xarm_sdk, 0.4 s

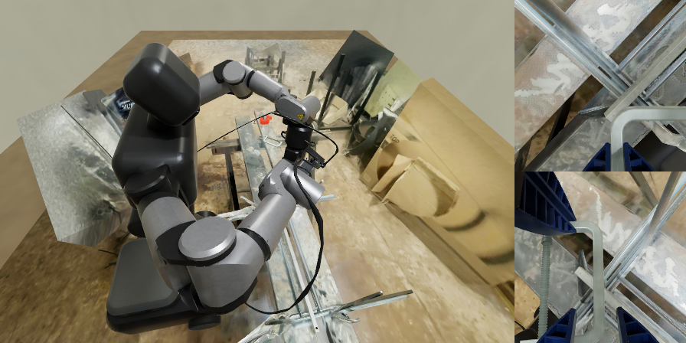R 378 -119 200, 21 53 -82, 64 -71 -30, 27. L 416 -32 173, -13 -19 -97, -66 -72 22, 8. Camera 181 -560 831, 13 65 -74, 98 -19 0
right.set_servo_cartesian([378.3, -118.8, 199.6, -160.1, -29.2, 32.4])
right.set_gripper_position(227)
left.set_servo_cartesian([416.2, -31.7, 173.2, 167.1, -1.9, -42.0])
left.set_gripper_position(67)

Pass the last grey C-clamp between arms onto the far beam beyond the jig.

right.set_servo_cartesian([381.4, -114.6, 189.5, -160.0, -28.9, 32.2])
right.set_gripper_position(223)
left.set_servo_cartesian([416.0, -31.6, 173.1, 167.1, -1.9, -42.0])
left.set_gripper_position(0)
